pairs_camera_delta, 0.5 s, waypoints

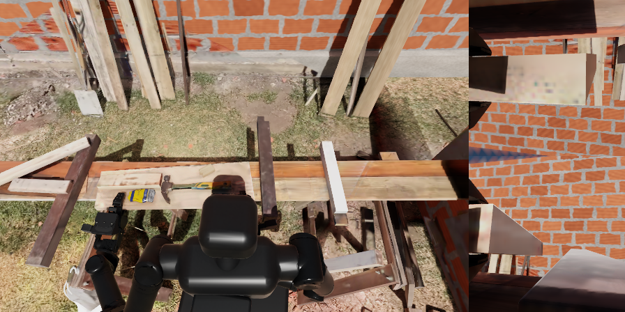R 37 178 1221, -10 -87 49, 3 49 87, 47. L -510 191 1236, 9 -86 50, -2 -50 -86, 48. Camera 1210, -2 -55 -83

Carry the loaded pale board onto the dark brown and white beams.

R: position x=+1 y=-28 z=-41 rotation rx=+3.1 ry=-0.4 rz=+0.2 grip=-47 | L: position x=+2 y=-32 z=-45 rotation rx=+3.5 ry=+0.0 rz=+0.2 grip=-43
